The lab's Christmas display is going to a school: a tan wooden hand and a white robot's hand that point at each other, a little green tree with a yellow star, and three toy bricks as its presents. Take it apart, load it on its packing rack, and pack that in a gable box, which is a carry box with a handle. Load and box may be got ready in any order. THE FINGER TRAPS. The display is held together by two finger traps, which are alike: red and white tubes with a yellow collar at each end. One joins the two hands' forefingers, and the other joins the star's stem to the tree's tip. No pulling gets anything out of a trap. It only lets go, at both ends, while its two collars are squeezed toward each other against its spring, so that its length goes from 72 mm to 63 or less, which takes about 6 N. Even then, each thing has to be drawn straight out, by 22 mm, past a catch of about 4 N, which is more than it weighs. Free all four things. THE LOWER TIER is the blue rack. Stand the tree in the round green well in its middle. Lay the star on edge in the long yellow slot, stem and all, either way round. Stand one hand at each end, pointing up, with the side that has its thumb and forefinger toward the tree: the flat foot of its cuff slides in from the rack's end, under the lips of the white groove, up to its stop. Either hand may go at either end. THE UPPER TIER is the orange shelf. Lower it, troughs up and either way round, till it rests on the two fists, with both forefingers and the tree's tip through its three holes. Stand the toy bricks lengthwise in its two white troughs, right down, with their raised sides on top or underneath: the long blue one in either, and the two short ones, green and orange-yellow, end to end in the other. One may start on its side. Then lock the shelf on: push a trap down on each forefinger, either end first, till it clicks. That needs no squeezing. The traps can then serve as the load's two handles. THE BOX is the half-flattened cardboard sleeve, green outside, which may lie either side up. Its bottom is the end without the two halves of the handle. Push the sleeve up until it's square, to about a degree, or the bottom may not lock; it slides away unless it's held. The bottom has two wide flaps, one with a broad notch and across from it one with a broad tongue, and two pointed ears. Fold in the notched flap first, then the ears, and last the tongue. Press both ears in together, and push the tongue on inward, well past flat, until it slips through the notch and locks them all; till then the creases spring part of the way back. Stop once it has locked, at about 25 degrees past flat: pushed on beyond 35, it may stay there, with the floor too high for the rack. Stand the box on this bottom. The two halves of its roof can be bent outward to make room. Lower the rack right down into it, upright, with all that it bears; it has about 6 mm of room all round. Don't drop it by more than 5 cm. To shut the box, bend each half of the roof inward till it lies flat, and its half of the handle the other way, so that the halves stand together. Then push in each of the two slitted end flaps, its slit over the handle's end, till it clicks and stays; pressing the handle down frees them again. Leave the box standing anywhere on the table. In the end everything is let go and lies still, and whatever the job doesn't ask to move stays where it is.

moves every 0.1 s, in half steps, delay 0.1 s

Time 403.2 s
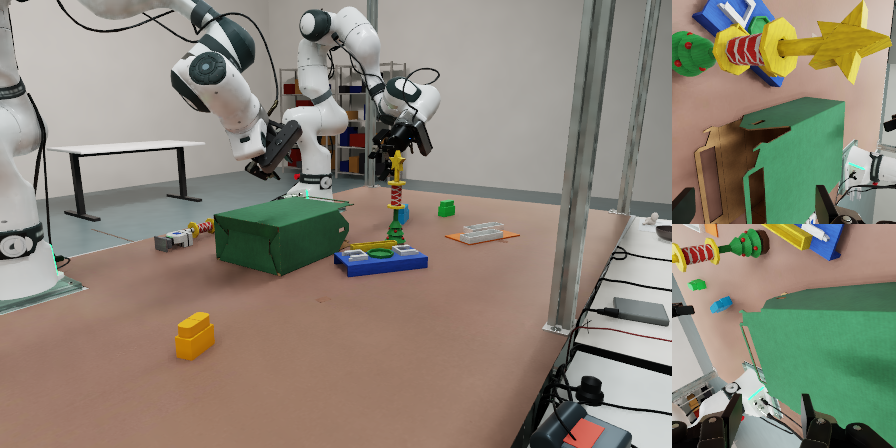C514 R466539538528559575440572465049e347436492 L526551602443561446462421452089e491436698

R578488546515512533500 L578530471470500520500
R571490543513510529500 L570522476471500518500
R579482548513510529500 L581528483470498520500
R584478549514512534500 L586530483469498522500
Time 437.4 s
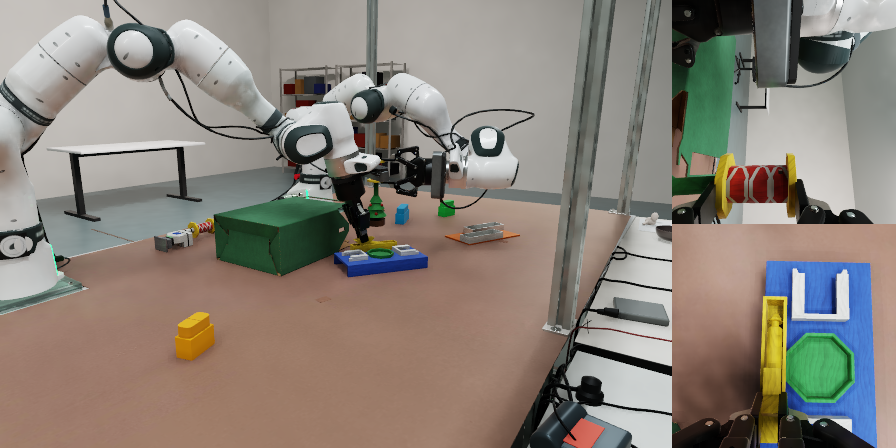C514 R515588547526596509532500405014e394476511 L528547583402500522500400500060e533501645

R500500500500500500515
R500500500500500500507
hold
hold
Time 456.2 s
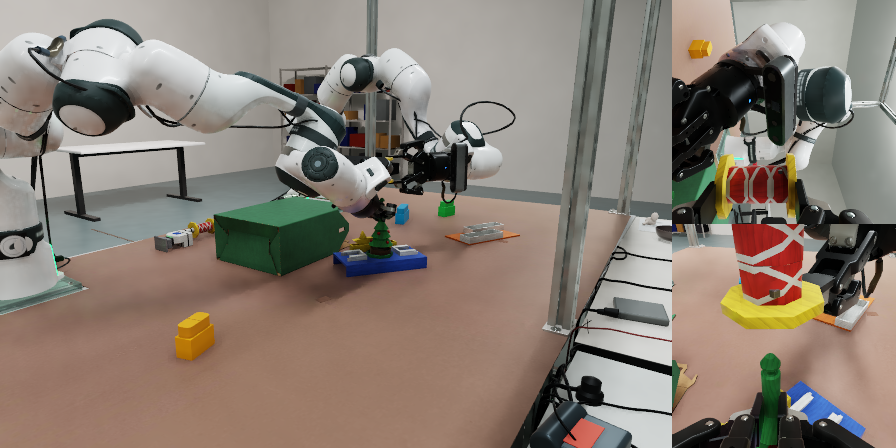C514 R526571540541546579589500454014e396491461 L527541540411499454499400504060e526478649

R502510503
R500500500
R497500502
R496498505500500500490
R496498505
R496500505
R496498505
R496498505
R496500505
R496498505
R496498505
R496500505
R496500505
R496498505
R496498505
R496500505
R496500505
R496498505
R496498505
R496498505
R496500505
R496500505
R496500505
R496500505
R496500505
R495500503
R498500501
R497500499
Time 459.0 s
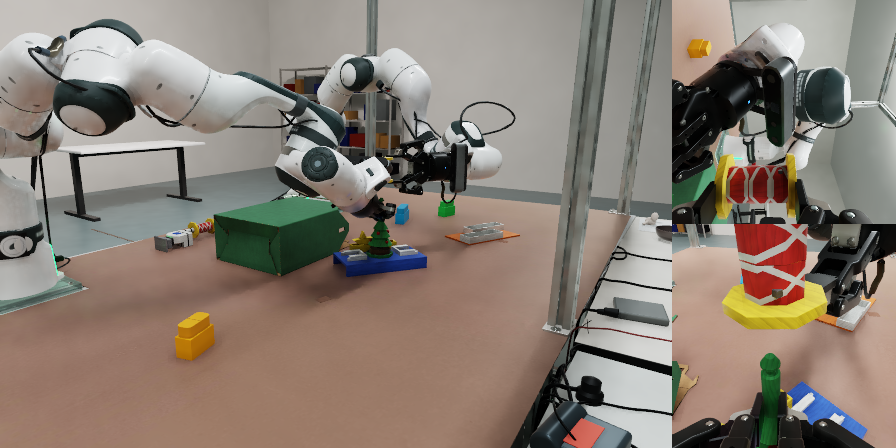C514 R525571541541546579589500454014e396491461 L527541540411499454500400504060e526478649

hold
hold
R499500498500500500526 L500476512505500497490
R499500498500500500526 L502452522511500495490
R499500498500500500526 L501468548524500493490
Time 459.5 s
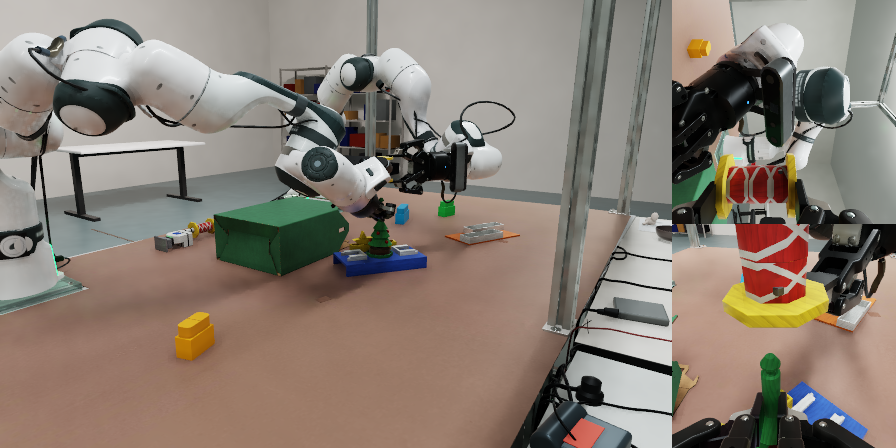C514 R525571541541546579589500454019e396491461 L527539540411499453500400503060e525476650

R501498497500500500515 L503494573535500488490
R503498493 L501516574535498488490
R489484471 L501532574535496488490
R475470447 L498542569536496485490
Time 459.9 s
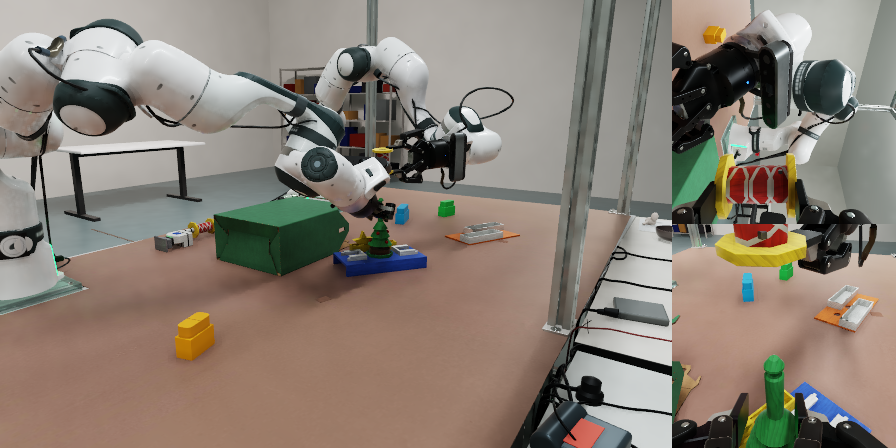C514 R525571541540545579589501454039e396490461 L528536549411507454497400491060e523468654

R462458427 L497546568537496484490
R437454440492492498540 L497548572542496484490
R413456464485484498540 L499548578545496482490
R416468488483482499540 L500540566537496484490
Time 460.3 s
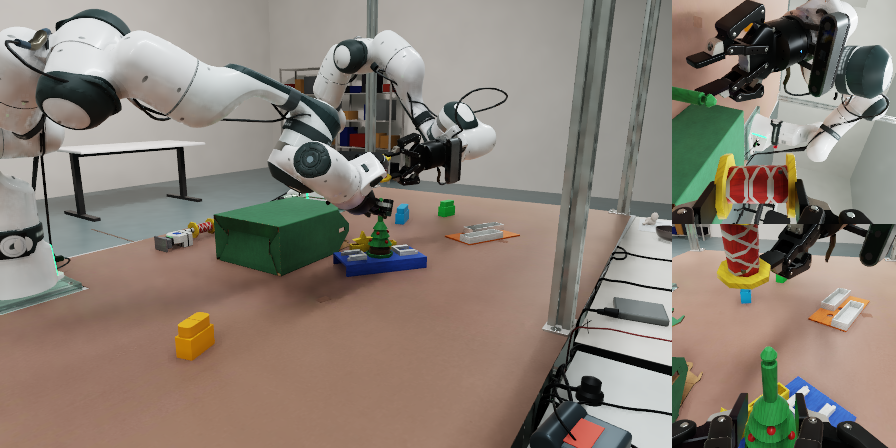C514 R522567534541545579589499454047e392487456 L528542560412519456493404473060e519462658

R411480515478480499535 L503534559535494484490
R407488531476476498521 L503534555533494485490
R403492541474474495508 L504538556535494484490
R426494524479480496500 L503530540527496486490
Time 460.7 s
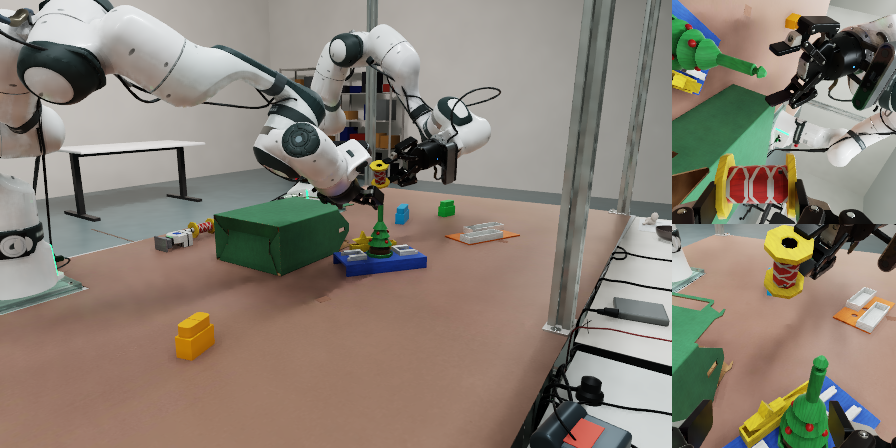C514 R511563538534551579593494463089e388477456 L528547569414530458489410458060e516457662

R428494520479482496500 L505528539527496486490
R427494519476480496500 L509532541530494484490
R420492526474478495500 L510536548533494482490
R437492515479484496500 L510526536526494484490
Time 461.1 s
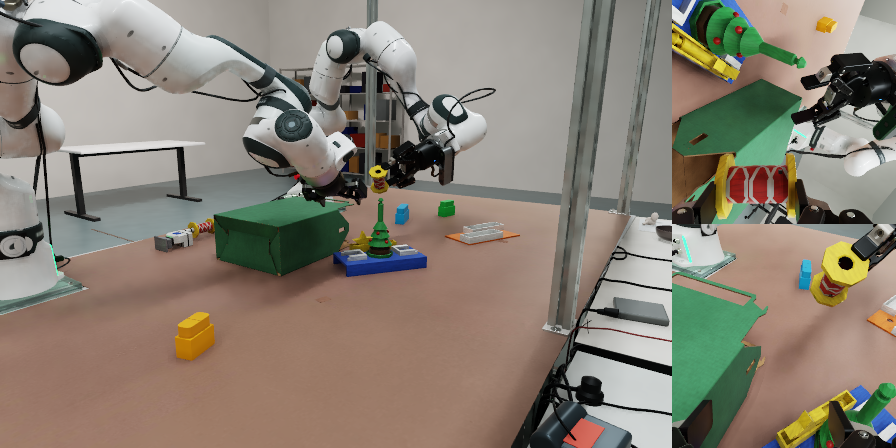C514 R500563545527557578596490474089e385471459 L529552576416539461487417446060e513454664

R436492518476484496500 L509524534526494484490
R433492520475482494500 L510526536527492483490
R423492528473478493500 L513532541531492481490
R443492518476484496500 L512524530524494485490
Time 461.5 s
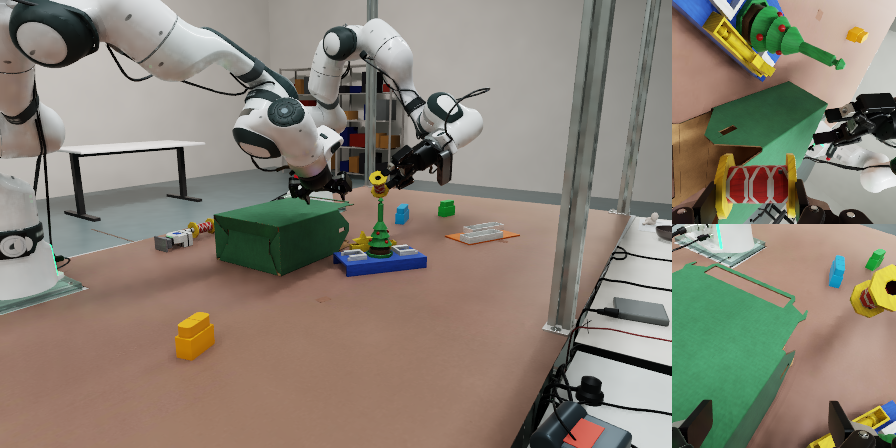C514 R490562551520563575598486485089e382464463 L529556581420547464485425436060e511451666

R440492518476484496500 L512522530524492485490
R437494520476482496500 L514526531527490483490
R427494526474480495500 L516530535531490481490
R444494516479486496500 L514520527523492484490
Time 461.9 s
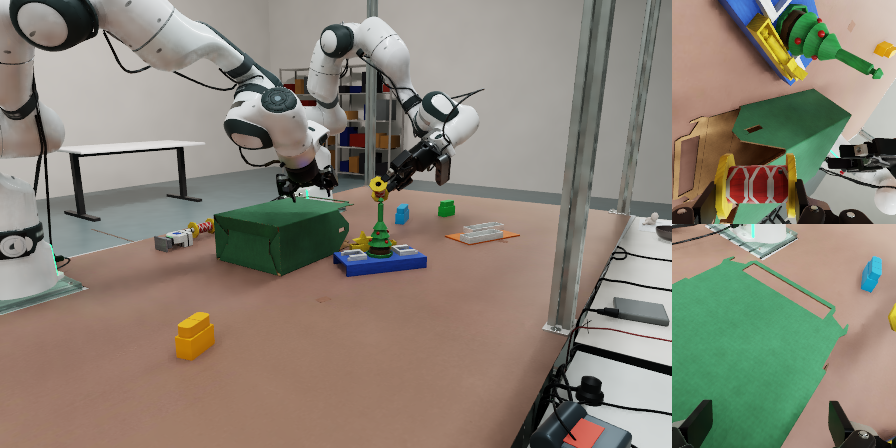C514 R480562558514569571598482497089e379459468 L530560586423555467484434426060e509449667

R440492518477484497500 L515520524523492484490
R438492517477484497500 L517522527526490482490
R429492525476480498500 L519528531530488480490
R444492516481486500500 L516518523522490482490
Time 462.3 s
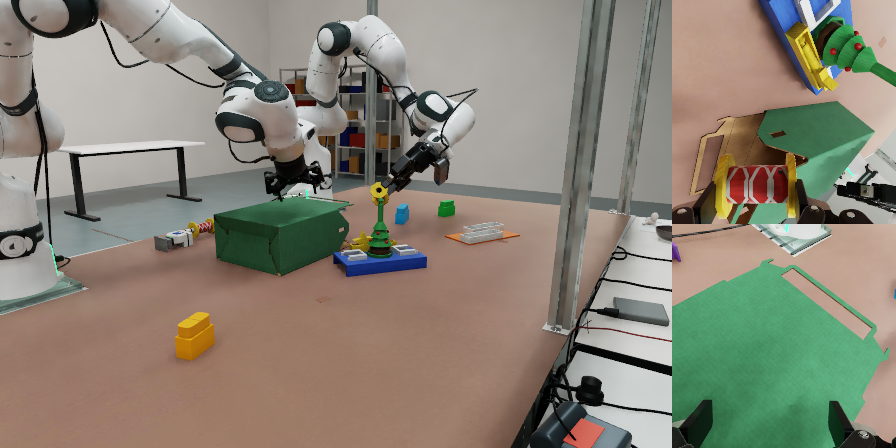C514 R471563564509575566597480509089e375454473 L531564590428563471484444419060e506448669

R441492515479486501500 L516518523522490482490
R437492515479484501500 L518520526525490483490
R427492523478480502500 L520524530528488481490
R446490514482486502500 L520516521523490484490
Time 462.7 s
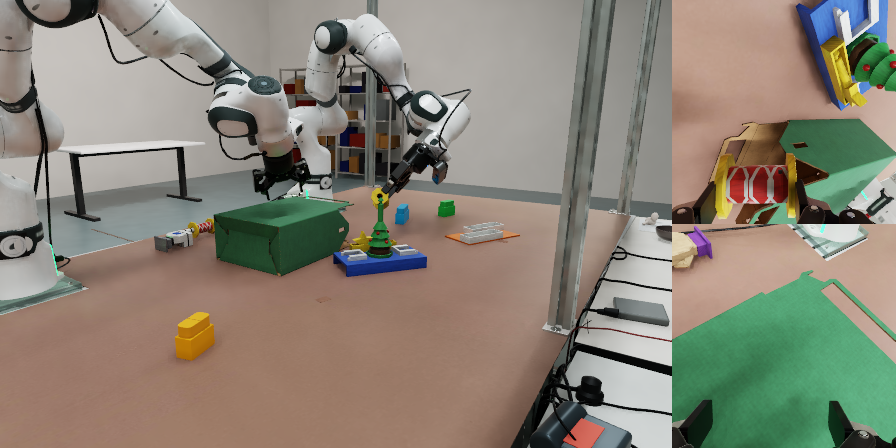C514 R461563570503579561596480521089e372450478 L531568594433570475486455412060e504446670

R444492516482486502500 L520518521522490482490
R438492517479484501500 L521520522524490481490
R427494523479480501500 L522524529528488481490
R447492513482488502500 L520514521521490485490
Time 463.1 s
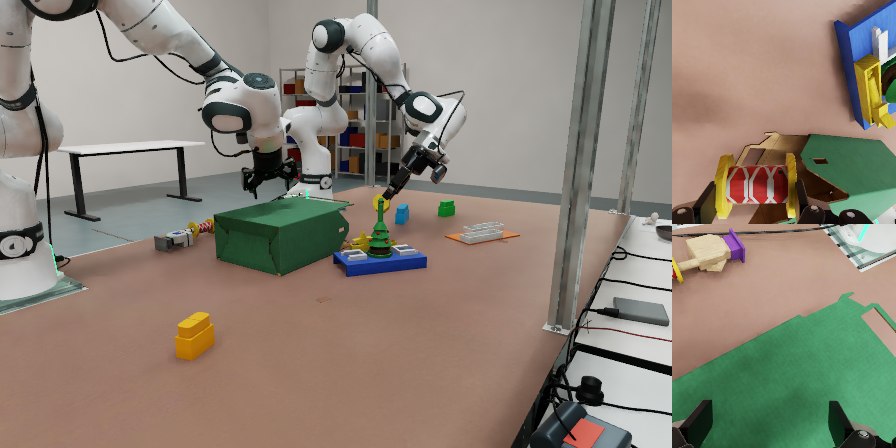C514 R451563576497582557592481533089e370448482 L532572598438576481488466407060e503446670

R447494516482486502500 L520514521522490482490
R442494517482484502500 L524516523524490481490
R432496523480480503500 L524520528527488479490
R450494514482486502500 L520512518520490483490
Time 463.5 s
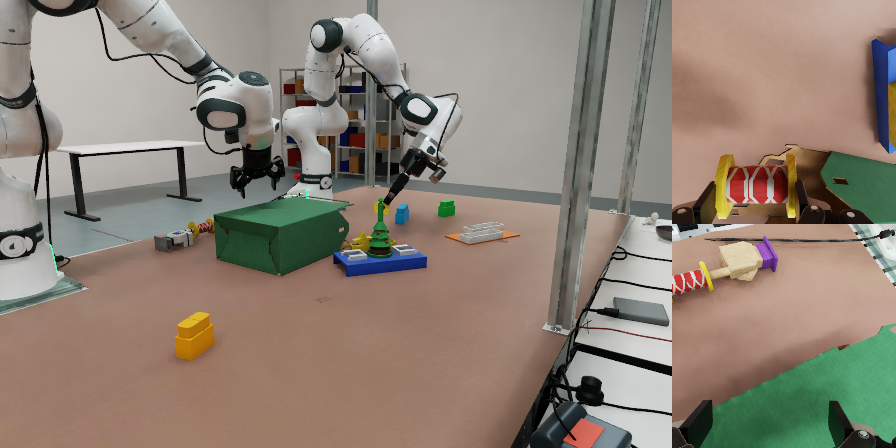C514 R441564582491585552588483544089e367446486 L533576601443581487491478403060e501445670

R448494518482486502500 L520514518520490483490
R443496518482484502500 L521518520522490482490
R433496525482480502500 L524522523524490481490
R453494515485486502500 L523516514518492484490
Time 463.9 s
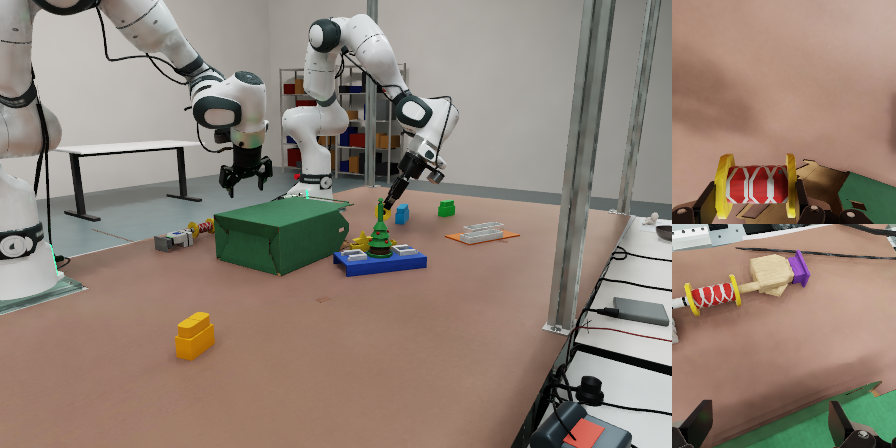C514 R430565588484588546583486554089e366445489 L534580605448585494495490401060e500445670

R451494516485486502500 L522524510515494486490
R448496518484484500500 L524532509512494488490
R438498526484482500500 L526544508512496485490e508514479
R453494519486488499500 L526540505511498487490
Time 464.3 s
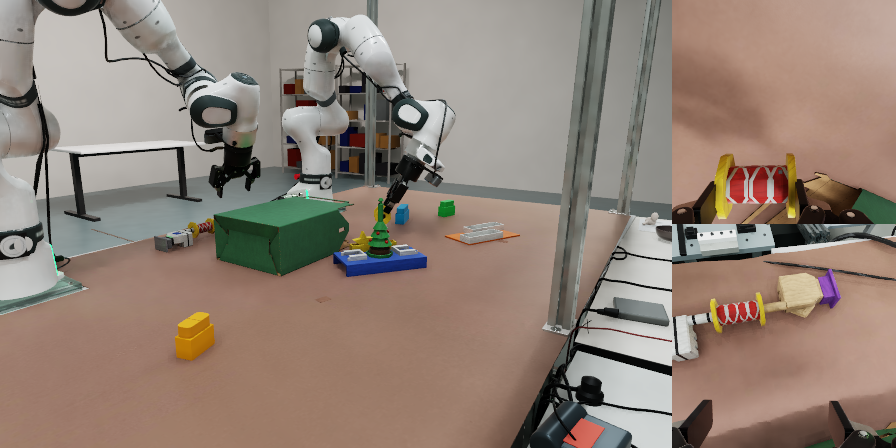C514 R420567593478589540576490564089e366445493 L534583608451587497498496400060e500445669

R450494521485486502500 L523546500508498490490
R448496522484484500500 L523552495505498492490
R440498528482480502500 L526560493503498493490
R460494522487486501500 L524548490501500495490
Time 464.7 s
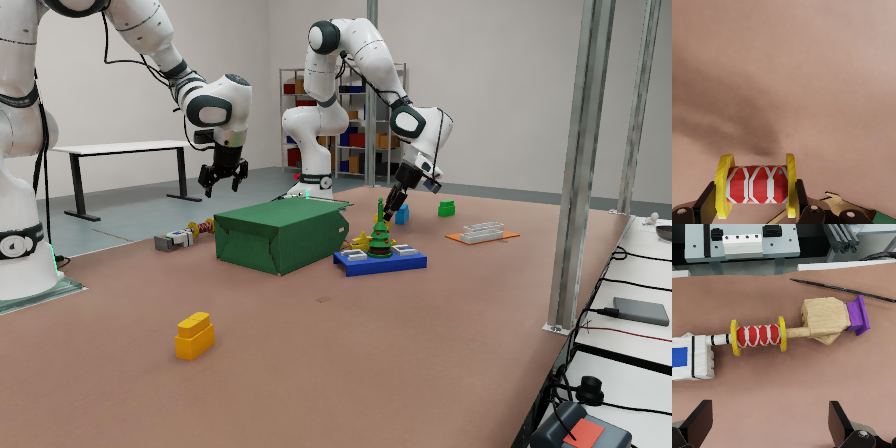C514 R409568599474591533569494572089e366445496 L534589609453588500499500400060e501447666

R463506525489488502500 L522532486
R469520526489490502500 L522516479
R469530526490490504500 L523506476495498496490
R474540527493494504500 L525502475495498496490
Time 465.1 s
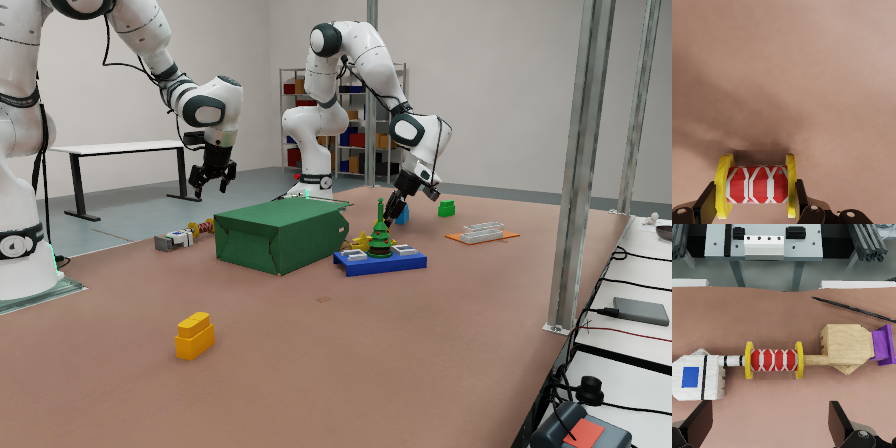C514 R400570603472592526562497578089e366445500 L534594611453588503499503400060e502449664

R487540524496500505500 L525502475495498496490
R504538521 L525502475495498496490
R511534519499506503500 L525502475495498496490
R515528517 L523502476495498496490
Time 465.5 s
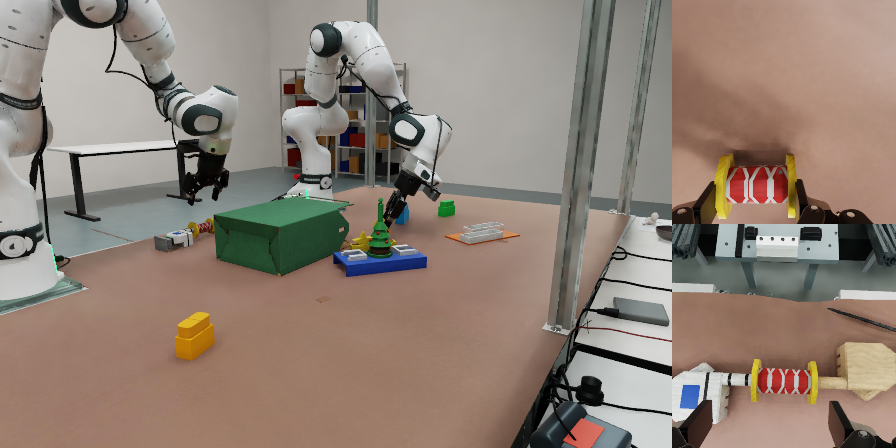C514 R394577605469592523559500581089e370448502 L534594611454589503499502400060e502449664

R517522516 L520502479
R517518516 L512506485
R518516515499506498500 L508506490
R518516515499506498500 L507506493
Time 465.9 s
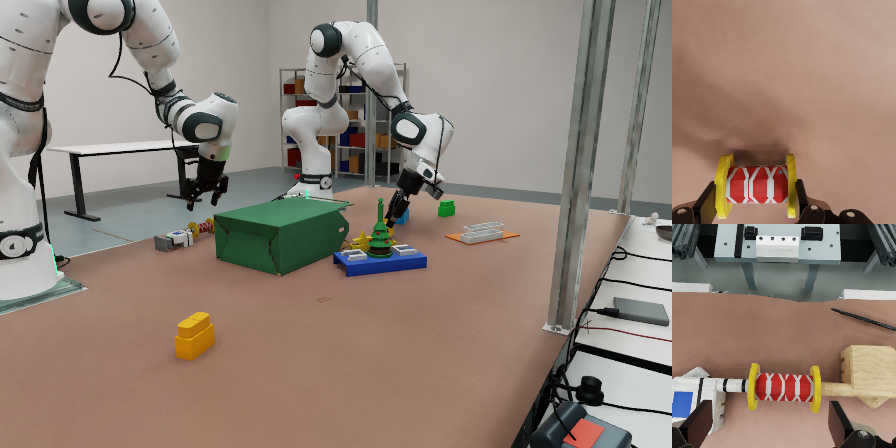C514 R393581606468592523559500581089e373450503 L536593609455589501500501400060e502449663

R517516513497506499500 L507506493
R519512512497506499500 L506504491
R521508511497506499500 L506504491
R522502510499506498500 L506504491
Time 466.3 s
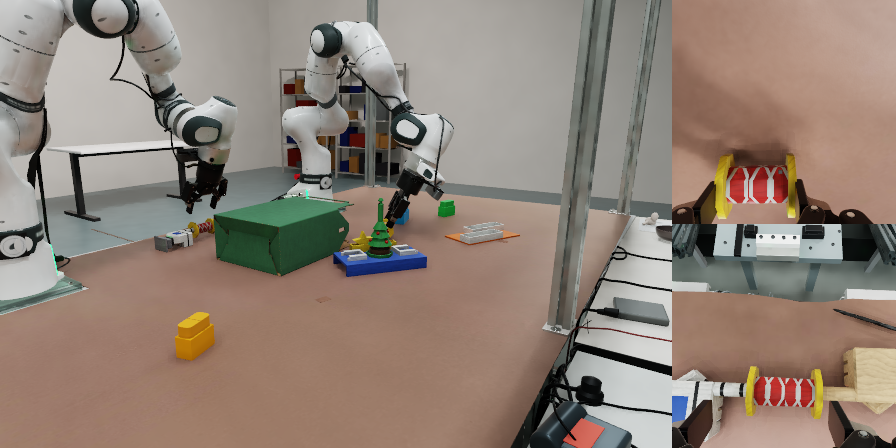C514 R392583607468592523558500581089e374451504 L536594609455589501500501400060e502449663

R524500509499506498500 L506504491
R524500509499506498500 L506506491
R523500507499506498500 L506506494
R523500507499506498500 L505504497
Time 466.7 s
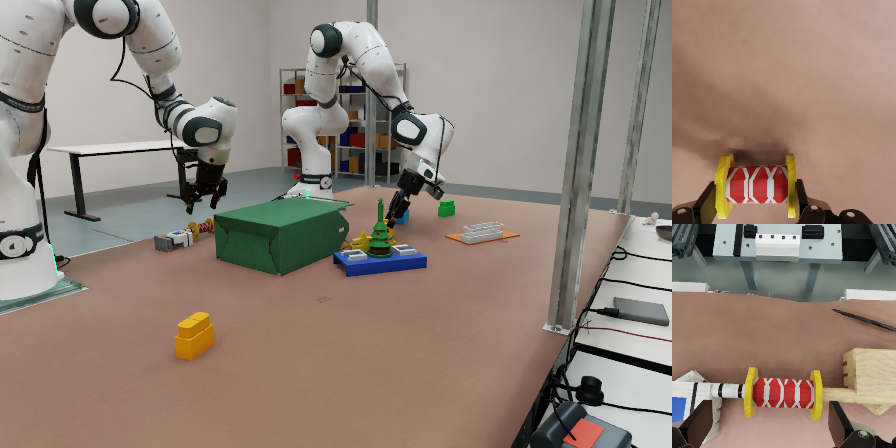C514 R392583607468592523558500581089e374451504 L537594608455589501500501400060e502449663

R523500507499506498500 L503504498
R523500507497506499500
R523500507497506499500
R519500507
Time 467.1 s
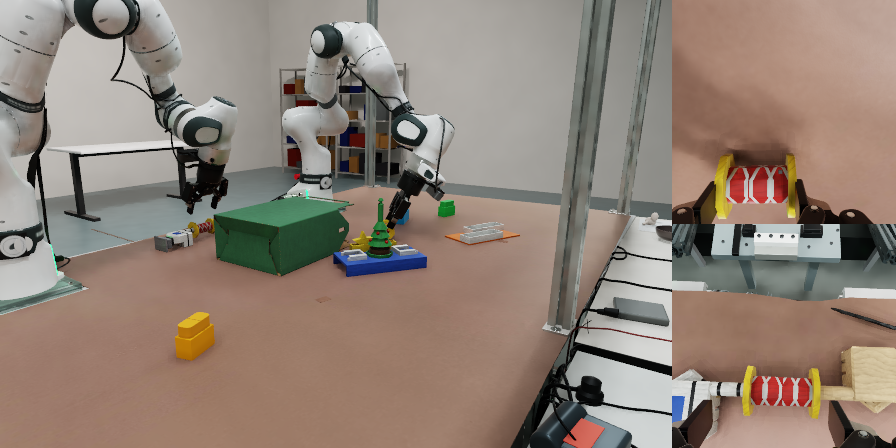C514 R393583607469592523559500581089e374451505 L537594608455589501500501400060e502450663

R515500505
R514500503
R511500503
R508500502
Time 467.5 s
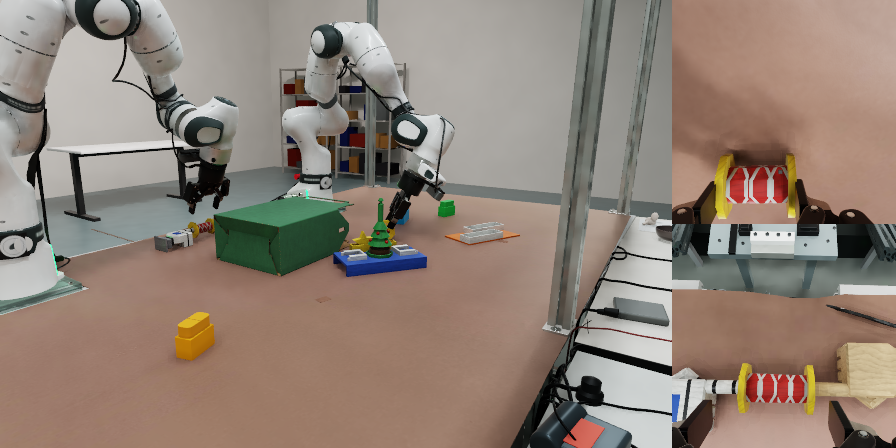C514 R394583608469592523560500580089e374452505 L537594608455589501500500400060e503450662

R508498502
R505498501
R504498500
hold
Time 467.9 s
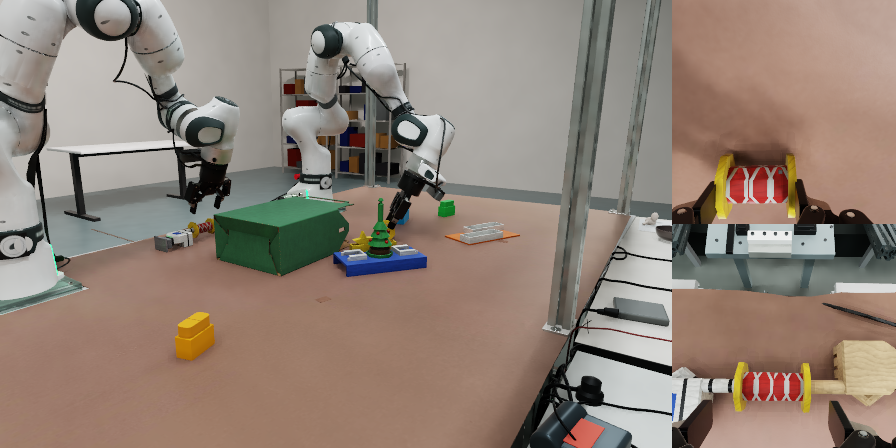C514 R395583608470592523561500580089e375452505 L537594608455589500500500400060e503450662

hold
hold
R496520500 L498498501500500500530
R489542505 L498498501500500500530
R484560508 L498498501500500500530
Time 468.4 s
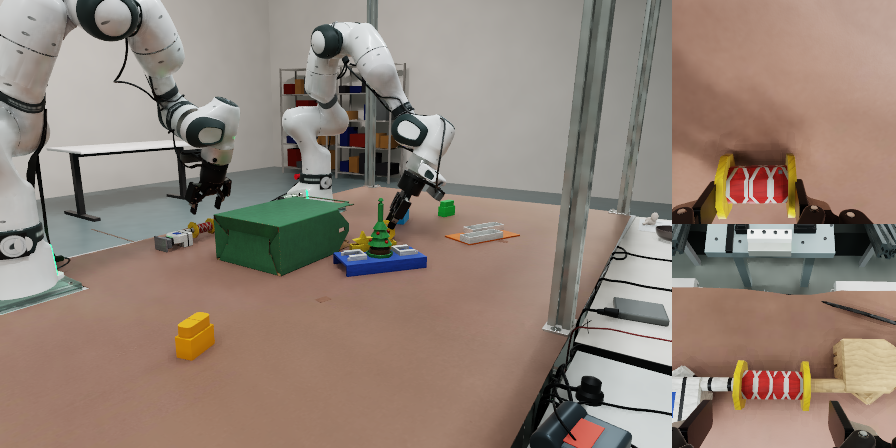C514 R395584608470593523561500580089e375453506 L537594608455589500500500400063e503450662

R482570516 L498498501500500500522
R487552517 L510478501500500500509
R495530515 L519460500
R502508511 L524448502
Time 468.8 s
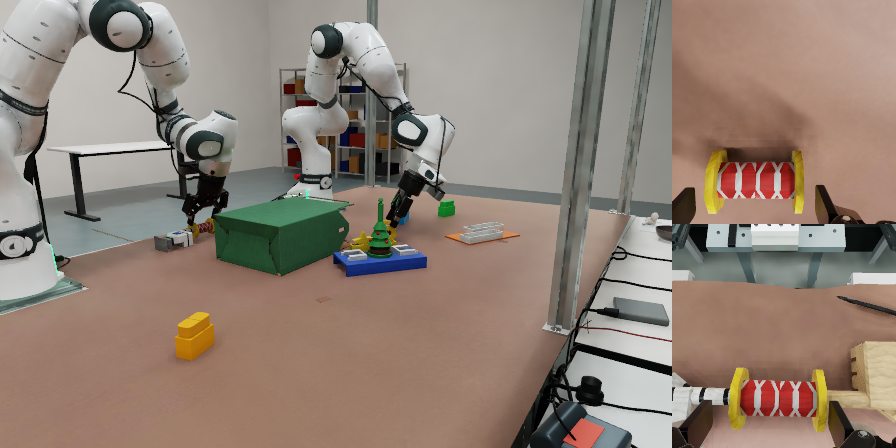C514 R392593608469593521560502580089e379457509 L538594607455589500500500400089e503450663

R509496506 L516450507
R509494504 L513450513
R507494503 L510454520
R505496501 L509456523507504500500
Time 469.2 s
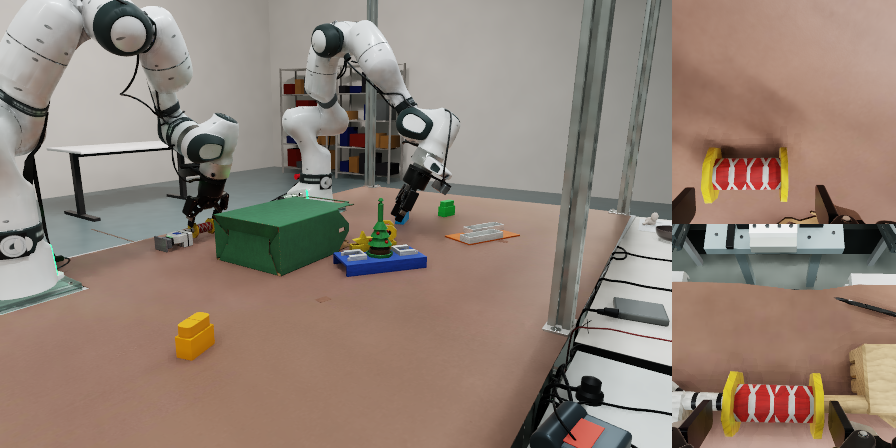C514 R392594609468592522560502580089e380458509 L541589605455589497501497400089e503449664

R504496500 L509460523507504500500
R503496501 L508462521507502500500
R503496501 L506464522507502500500
R503496501 L506466522509502499500
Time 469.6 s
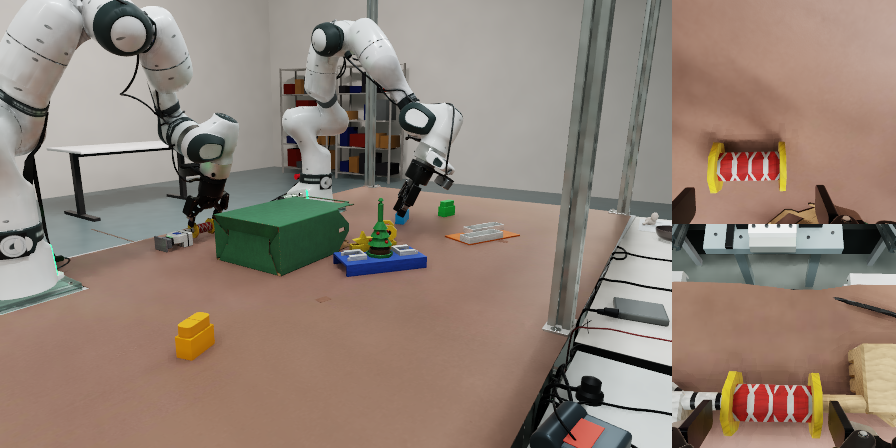C514 R392594610468592522560502580089e380458509 L543586605455589497500497400089e503448665

R503496501 L506466522509502499500
R503496501 L504470521509500499500
L502474522509500499500
L500480523509500499500
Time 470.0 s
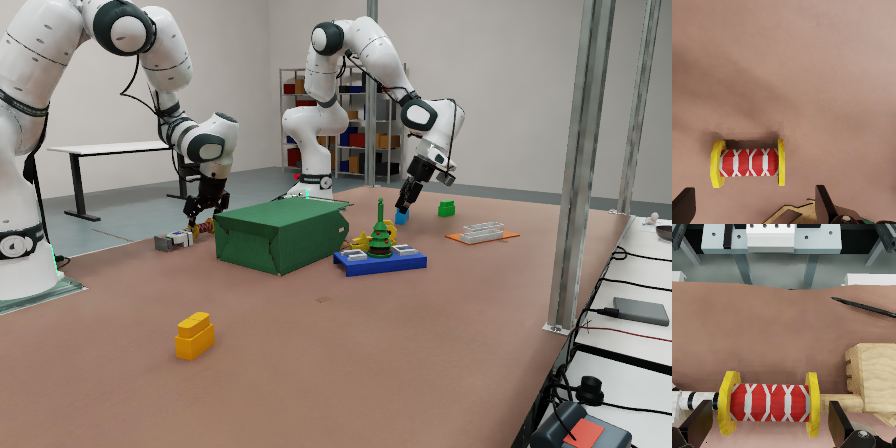C514 R392594610469592522560501580089e380458509 L544583605455589497500496400089e503448666

R500498496 L498482524509500499500
R499498494 L497482523510500501500
R497498495 L497482523510500501500
R497498495 L497482523509502499500
R497498495 L499484522509502499500
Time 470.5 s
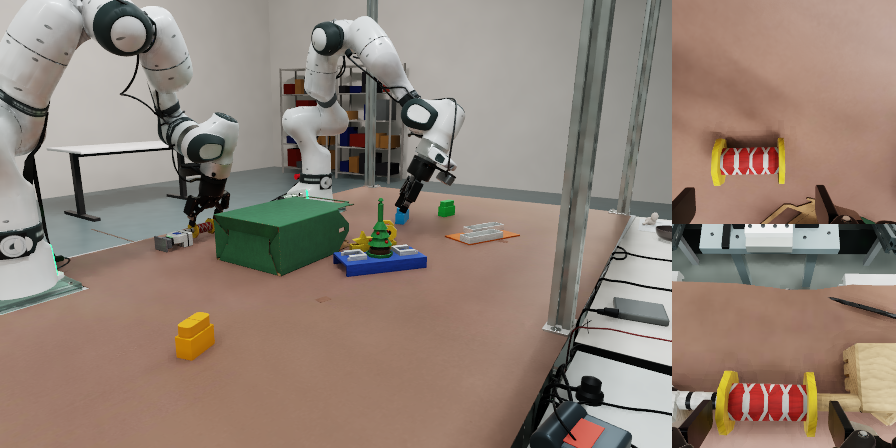C514 R393594610469592523561501580089e380458509 L544583605455589497500497400089e503448667

R497498495 L499484522509502499500
R497498495 L499484522509500499500
R499498494 L497484523509500499500
R499498494 L497484523509500499500
R500498496 L497484523509502499500
R500496496 L497484523509502499500
R501496495 L497484523509502499500
R502496496 L497484523507500500500
R502496496 L497484523507500500500
R502496496 L499484517507500500500
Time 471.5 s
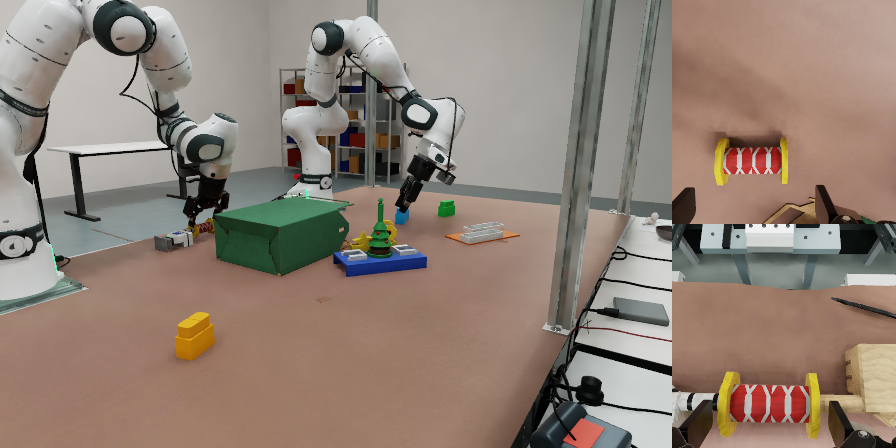C514 R392594610469592523561501580089e380458509 L544583606455589498499498400089e502447667

R501496497 L499486517506500499500
R501496497 L498488515
R500498496 L497488514
R500498496 L497490514
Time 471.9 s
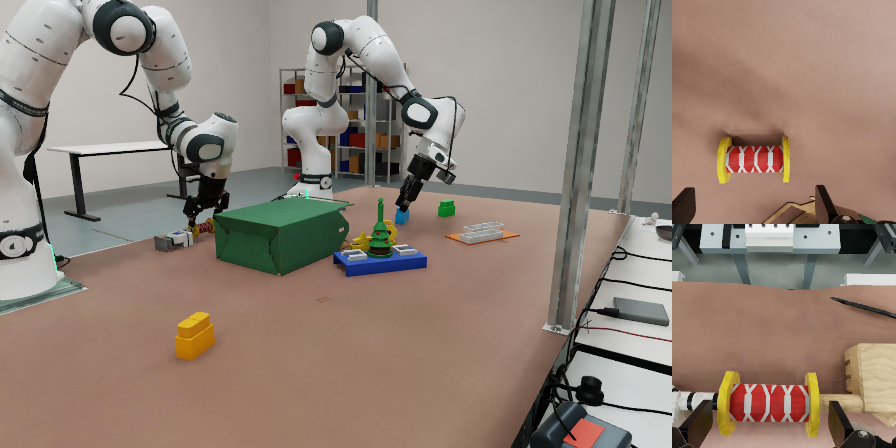C514 R392594610469592523561501580089e380458509 L544582606455589498500498400089e502447667

R500498496 L497490514
R501498497 L497490514
R501498497 L497490514
L497490514
L496490512
L496492509
L495496508
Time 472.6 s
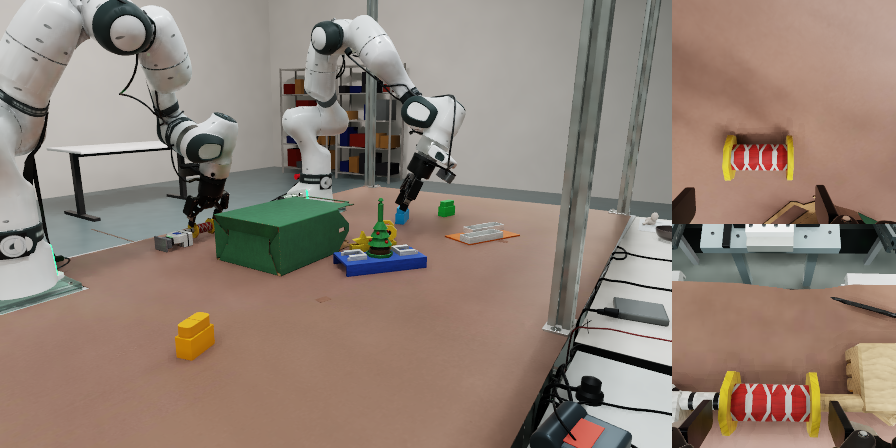C514 R392594610469592523561501580089e380458509 L544581607455589500500500400089e502447668

L496500505
L495504503
L497504502
L497504499
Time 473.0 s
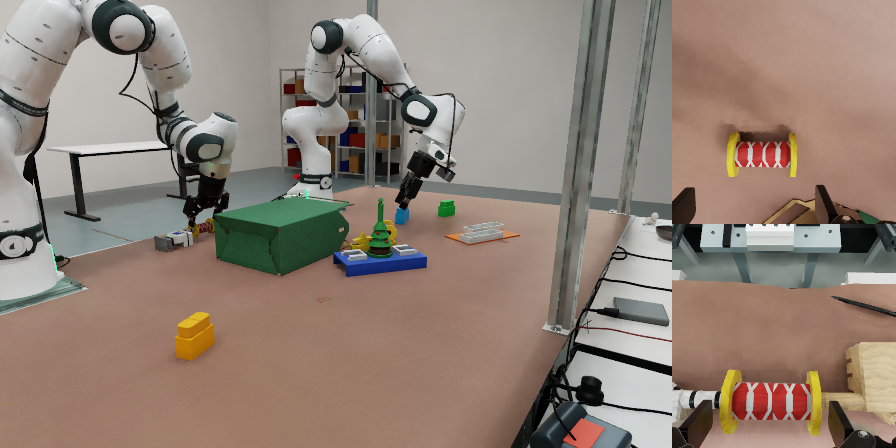C514 R392594610470593523561501580089e380458509 L544580608455589500500500400089e502446668

L497504499
hold
R498498501501500502460
R500500500500500500460
R500500500500500500460
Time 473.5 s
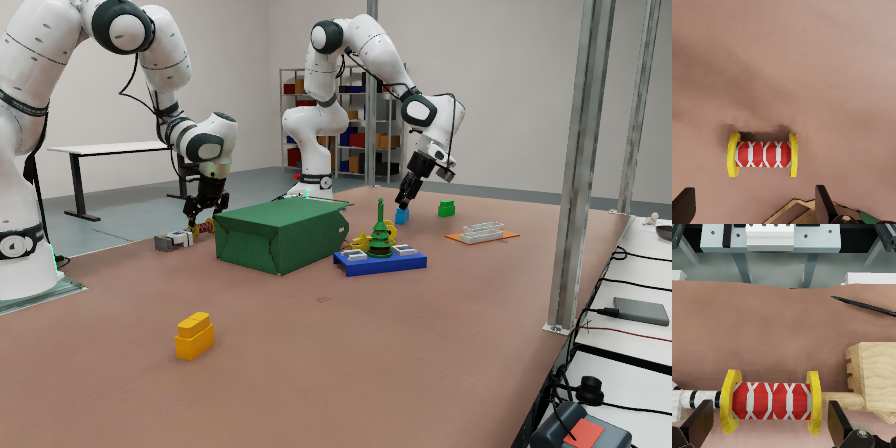C514 R392594609470593523561500580079e380457509 L544580608455589500500500400089e502446668

R500500500500500500460
R497502499500500500460
R497502499500500500460
R497502499500500500460
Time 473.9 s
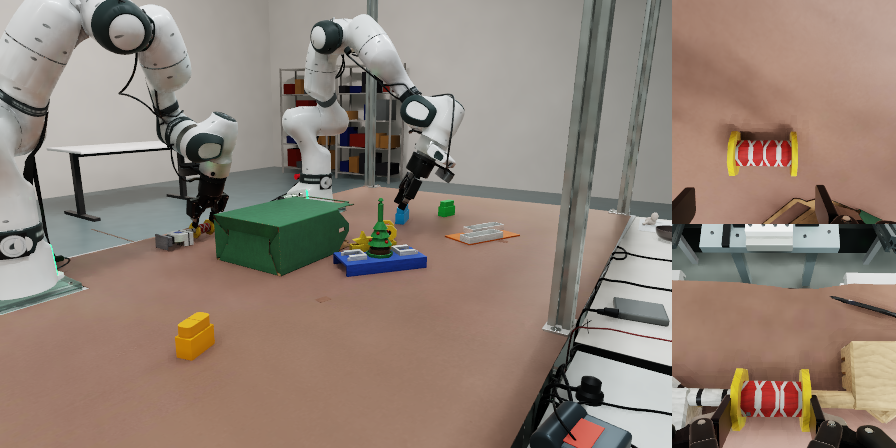C514 R393593610470593523561500579060e380457509 L544581608455589501499500400089e502446668

hold
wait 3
R499472498
R499442498
R501444497
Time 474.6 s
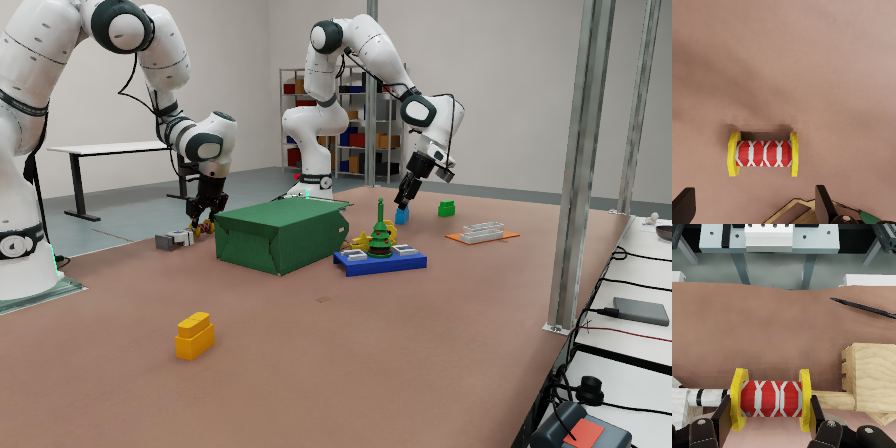C514 R392592610470592523561500579060e379457508 L544581608455589501499500400089e502446668

R500426496
R498412497
R496412500
R498402501
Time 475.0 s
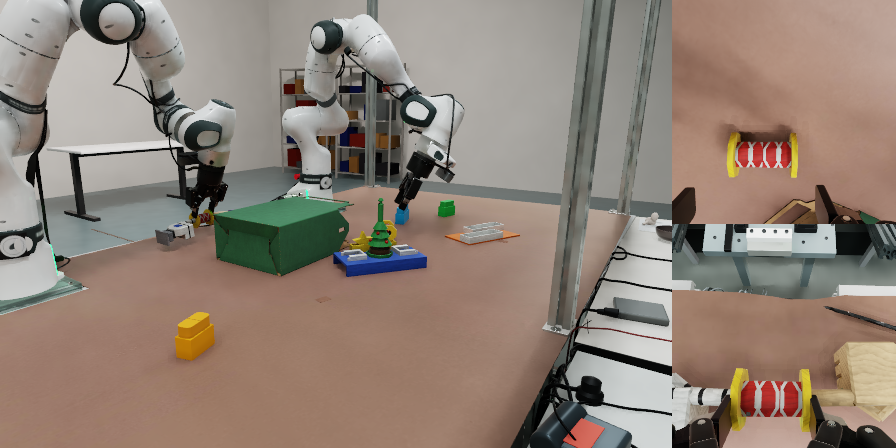C514 R393584609471593523560499580060e375452505 L544581608455589501499500400089e502446668

R498396501
R499402503501502506490
R514402501505506509490
R531400497506510510490
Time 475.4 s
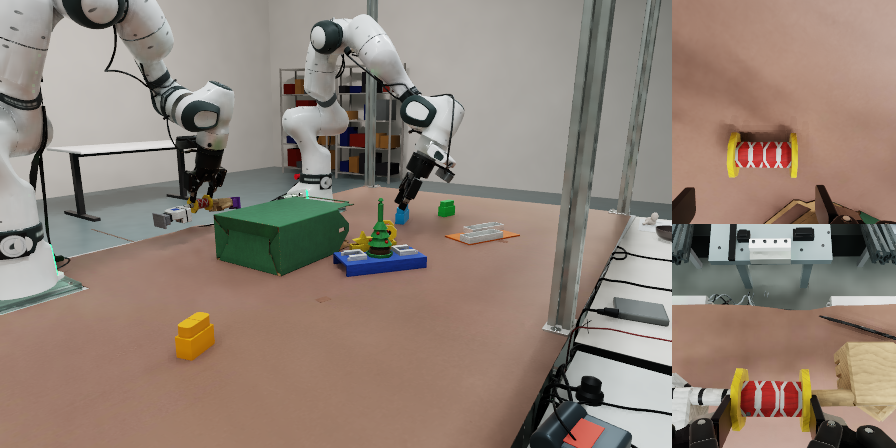C514 R393572608472593522562500578060e368447502 L544581608455589501499500400089e502446668

R531418500508508509490
R549426500511514514490
R561432500515518517490
R562436502516520518490
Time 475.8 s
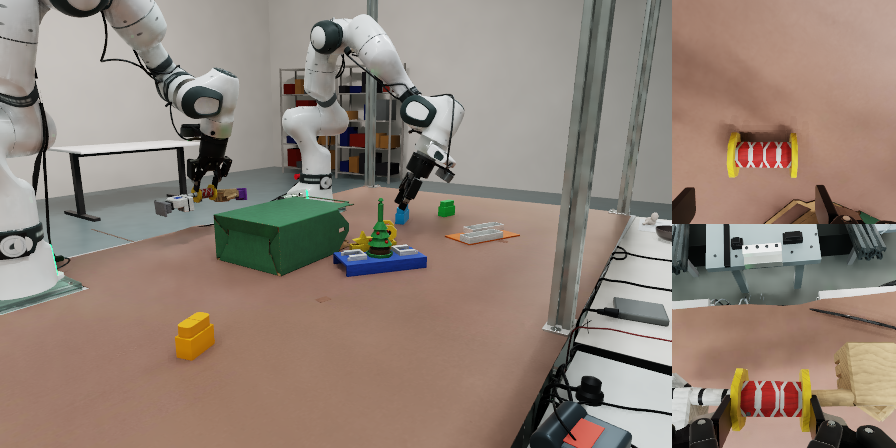C514 R398564605471593525569502573060e363443500 L544581608455589501499500400089e502446668

R574436502519522519490
R577434502520524521490
R572436507522524521490
R578436509524526523490
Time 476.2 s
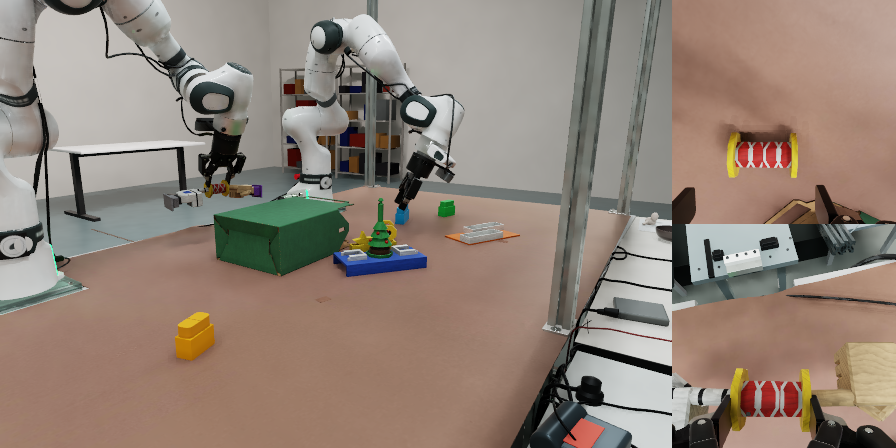C514 R409560601471590532578503562060e364443496 L544581608455590501499500400089e502446668

R582438508525526525490
R580440512525526525490
R584440512526528527490
R587438512526530527490
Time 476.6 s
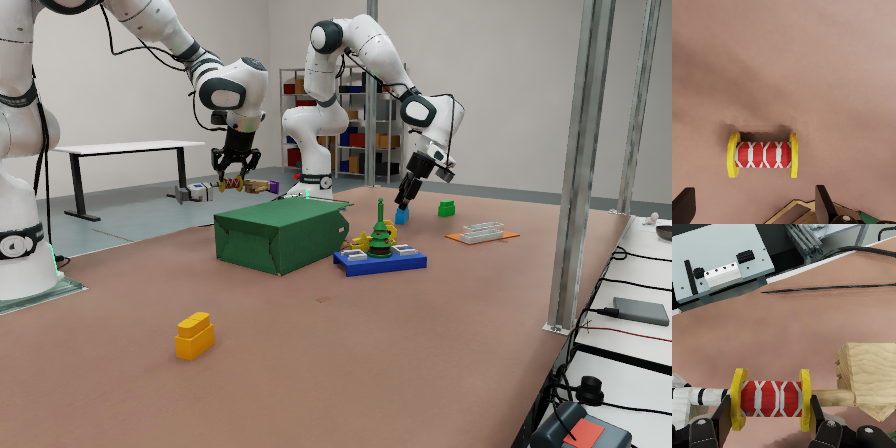C514 R421555596471587540586505551060e365444492 L544581608455590501499500400089e502446668

R583440513526528527490
R585438509527528528490
R589438507527530528490
R582440508527528528490
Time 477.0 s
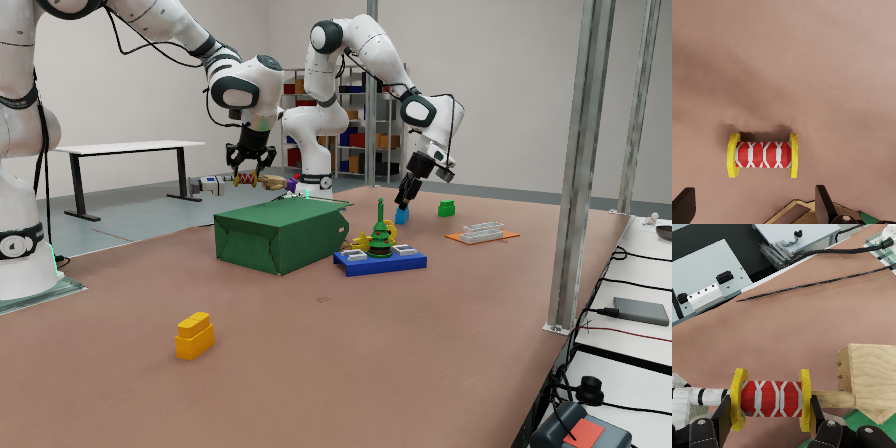C514 R432551593471582549592510537060e369447488 L544581608455590501499500400089e502446668

R583440506527526528490 L486476492496494498481
R581442507527524528490 L473450486493490493481
R585440504527526528490 L458426481489484490481
R586440503528526530490 L445404480485482488500
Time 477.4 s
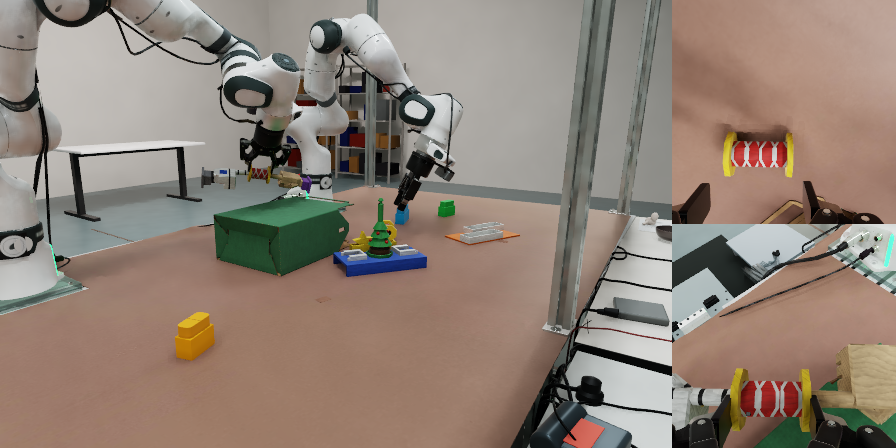C514 R443548589472577558596517524060e373450485 L543579606457590499502500400071e500445670

R586440499528526530490 L440394485484482486500
R587442496529524532490 L439392493484482486500
R588442495529524532490 L442396498484482486500
R590442494531524532490 L445400498486482485500
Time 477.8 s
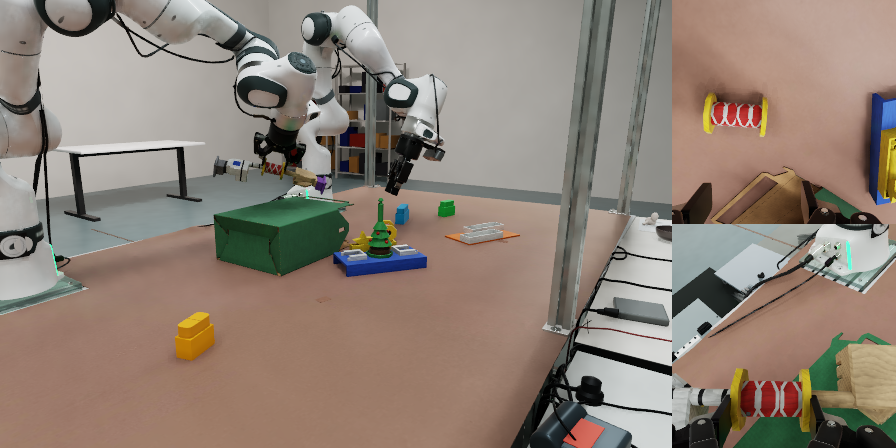C514 R454544585472571565596527512060e377454481 L536566601464592488512492401070e493439683

R587444493530522531490 L448408499488482484500
R588444491531522532490 L449410496487482482500
R590444487531522535490 L449410494487480482500
R586446487530520533490 L453418496487482482500
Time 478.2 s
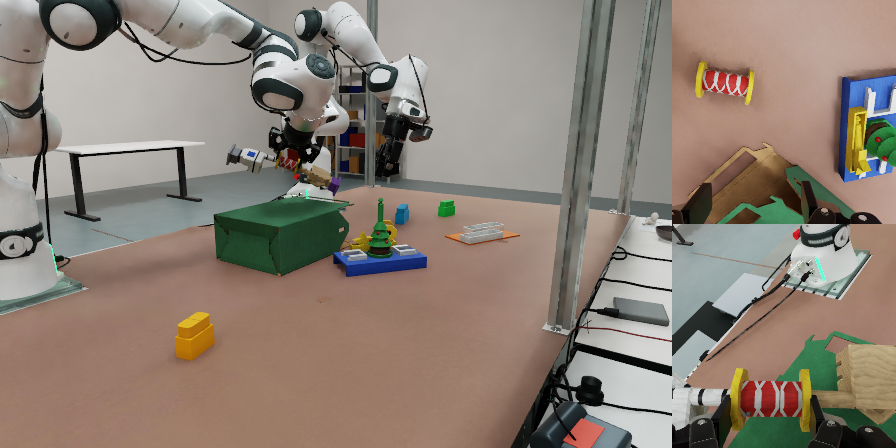C514 R465540580473563573592538501060e382459478 L529553597472594479522484404070e487435698

R589446485531522532490 L454416493486480481500
R594446485533522534490 L455416492485478479500
R584450488530520531490 L461424493486480481500
R588450486531520532490 L461424493485478479500
